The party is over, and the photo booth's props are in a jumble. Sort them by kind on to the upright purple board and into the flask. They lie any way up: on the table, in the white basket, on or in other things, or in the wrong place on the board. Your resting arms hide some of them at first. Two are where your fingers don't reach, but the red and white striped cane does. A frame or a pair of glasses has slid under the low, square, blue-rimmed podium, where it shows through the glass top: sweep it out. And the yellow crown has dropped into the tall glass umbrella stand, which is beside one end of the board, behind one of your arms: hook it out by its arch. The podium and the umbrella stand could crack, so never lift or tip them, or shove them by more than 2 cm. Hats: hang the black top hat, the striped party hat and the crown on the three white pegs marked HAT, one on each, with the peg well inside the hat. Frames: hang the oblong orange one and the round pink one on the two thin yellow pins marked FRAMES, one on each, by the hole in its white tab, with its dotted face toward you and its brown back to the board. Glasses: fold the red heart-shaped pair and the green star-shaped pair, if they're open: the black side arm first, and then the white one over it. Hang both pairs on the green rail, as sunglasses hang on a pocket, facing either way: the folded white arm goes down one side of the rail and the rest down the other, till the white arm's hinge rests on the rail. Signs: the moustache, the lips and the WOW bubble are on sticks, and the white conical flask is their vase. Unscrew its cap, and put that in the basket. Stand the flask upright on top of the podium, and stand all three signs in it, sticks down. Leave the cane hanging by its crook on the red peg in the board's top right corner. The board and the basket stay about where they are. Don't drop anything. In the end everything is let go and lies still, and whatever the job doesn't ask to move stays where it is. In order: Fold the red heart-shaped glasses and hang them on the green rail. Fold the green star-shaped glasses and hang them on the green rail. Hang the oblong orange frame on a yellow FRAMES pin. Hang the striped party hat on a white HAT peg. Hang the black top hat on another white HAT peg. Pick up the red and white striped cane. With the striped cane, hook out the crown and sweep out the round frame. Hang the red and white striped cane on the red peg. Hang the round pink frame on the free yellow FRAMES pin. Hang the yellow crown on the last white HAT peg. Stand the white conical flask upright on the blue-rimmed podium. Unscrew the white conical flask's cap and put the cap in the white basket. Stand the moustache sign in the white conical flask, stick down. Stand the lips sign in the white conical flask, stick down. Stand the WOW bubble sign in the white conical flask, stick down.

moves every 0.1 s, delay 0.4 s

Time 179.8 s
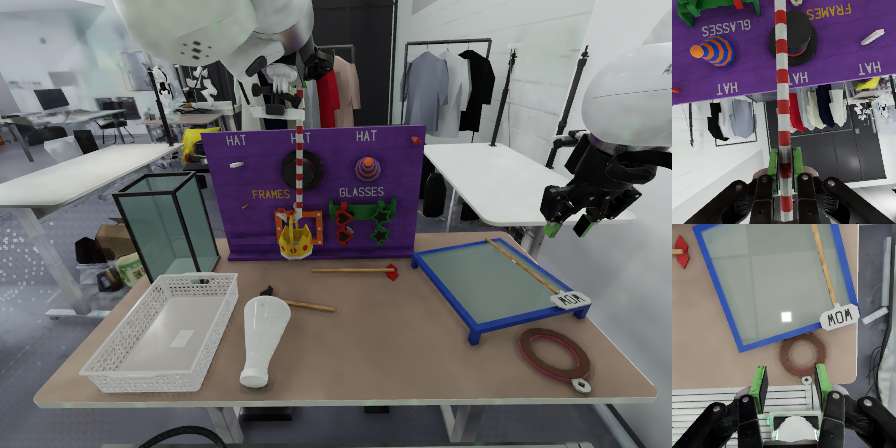C529 R600573370500597525600501499045e587510234 L483508404504544590401490509012e393502269

L520520500500508497490
L519521501500508498490
L523521500501510498490
L520522500501509498490
L519522501500508498490
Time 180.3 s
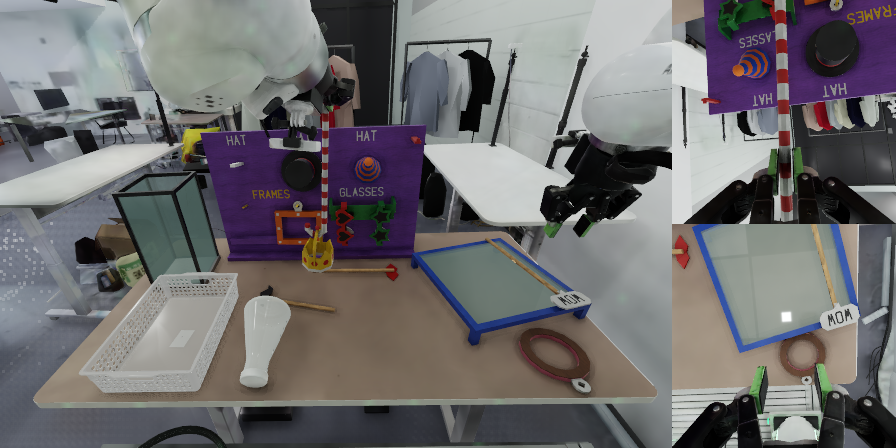C529 R600573370500597525600501499045e587510234 L494520404520544588403495525012e394502271

L520518500501508498490
L520520499501508498490
L510512501500504498490
L507507500500503499490
L509506499501504499490
